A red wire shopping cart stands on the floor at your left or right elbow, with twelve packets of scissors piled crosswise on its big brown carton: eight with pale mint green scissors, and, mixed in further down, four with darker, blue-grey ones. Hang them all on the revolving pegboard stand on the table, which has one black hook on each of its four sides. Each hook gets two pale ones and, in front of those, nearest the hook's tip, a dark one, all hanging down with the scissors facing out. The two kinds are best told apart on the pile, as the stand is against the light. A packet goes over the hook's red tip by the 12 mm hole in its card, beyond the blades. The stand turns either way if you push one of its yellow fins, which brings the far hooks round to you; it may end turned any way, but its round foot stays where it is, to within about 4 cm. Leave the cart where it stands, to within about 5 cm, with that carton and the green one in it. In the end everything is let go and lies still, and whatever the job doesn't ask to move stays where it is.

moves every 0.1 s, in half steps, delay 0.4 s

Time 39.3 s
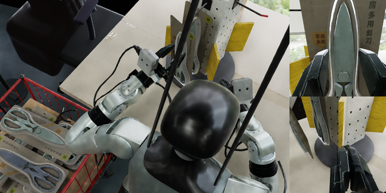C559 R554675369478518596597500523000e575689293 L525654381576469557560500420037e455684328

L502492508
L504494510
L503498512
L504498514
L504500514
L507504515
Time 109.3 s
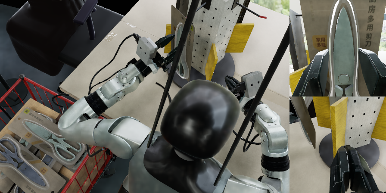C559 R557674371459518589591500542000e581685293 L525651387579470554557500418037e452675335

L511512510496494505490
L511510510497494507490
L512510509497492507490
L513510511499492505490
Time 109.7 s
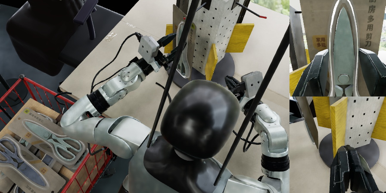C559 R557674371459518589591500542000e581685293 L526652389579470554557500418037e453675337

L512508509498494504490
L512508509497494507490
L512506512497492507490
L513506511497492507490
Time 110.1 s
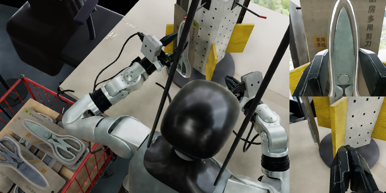C559 R557674371459518589591500542000e581685293 L528653391576473559561500421037e454675339

L512504509496492505490
L513506511496492505490
L512504509496494505490
L515506509497494507490
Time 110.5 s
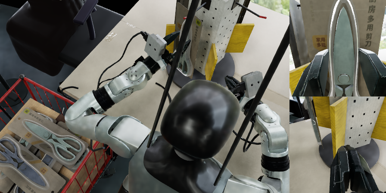C559 R557674371459518589591500542000e581685293 L529653393574475562564500423037e456675341

L513506511497492507490
L513506511497492507490
L512506512496492505490
L512506512494492506490
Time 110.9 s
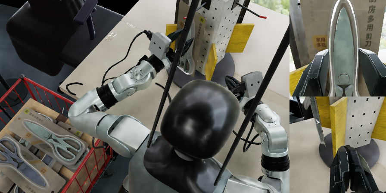C559 R557674371459518589591500542000e581685293 L531653395571477566568501427037e458675344

L508504509496494505490
L504508507498496504490
L502506503
hold
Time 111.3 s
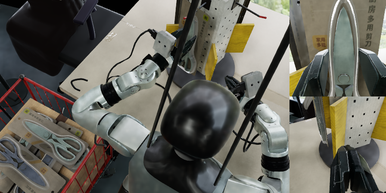C559 R557674371459518589591500542000e581685293 L533653396569479569571501430037e460675346

hold
hold
hold
hold
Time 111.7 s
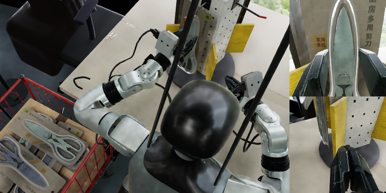C559 R557674371459518589591500542000e581685293 L534654397569482570572501430037e461675347

hold
L500500500500500500524
L500500500500500500524
L500500500500500500520
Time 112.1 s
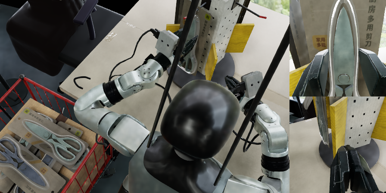C559 R557674371459518589591500542000e581685293 L534654397568481571572501431037e461675347

hold
hold
hold
hold
L481500481
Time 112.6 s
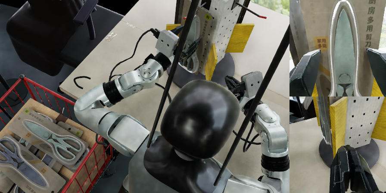C559 R557674371459518589591500542000e581685293 L534654397568481570572501431059e461675347

L463500462
L444494436
L436480422502504496500
L426478475501488509500
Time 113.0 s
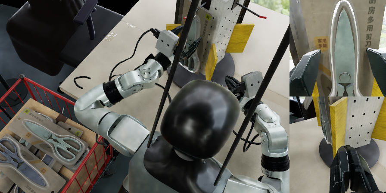C559 R557674371459518589591500542000e581685293 L533655397568482571572501431059e459674344

L422474534500472519500
L402484581489454532500
L379502597478442537500
L359510579470438532500
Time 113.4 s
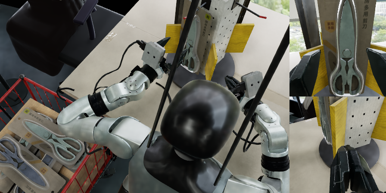C559 R557674371459518589591500542000e581685293 L521657388566486574575502434059e450670335

L345512557469440526500
L335522526468442517500
L333524503471446511500
L339534479473448502500
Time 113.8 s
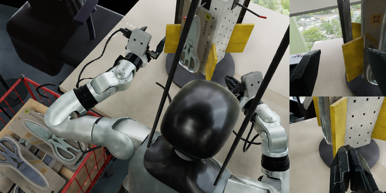C559 R557674371459518589591500542000e581685293 L502656401543505590589515457059e446662331

L345540466476452498500
L355550450475452494500
L361554442476452491500e500528439
L371564431478452487500e506534438
